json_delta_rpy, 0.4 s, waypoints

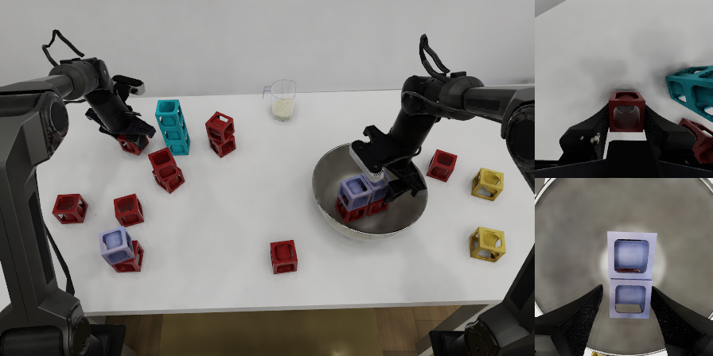R 316 -204 76, -6 15 -99, 92 39 0, 68. L 476 330 30, 15 -6 -99, -36 -93 0, 44. Camera -123 0 695, 59 2 -81, 1 -100 -2

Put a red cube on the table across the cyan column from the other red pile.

{"right": {"position": {"x": 1.5, "y": 2.8, "z": -5.0}, "rotation": {"roll": 0.7, "pitch": 0.3, "yaw": -0.4}}, "left": {"position": {"x": -0.1, "y": -0.7, "z": -6.0}, "rotation": {"roll": -0.3, "pitch": -0.6, "yaw": 0.3}, "grip": 0.20}}
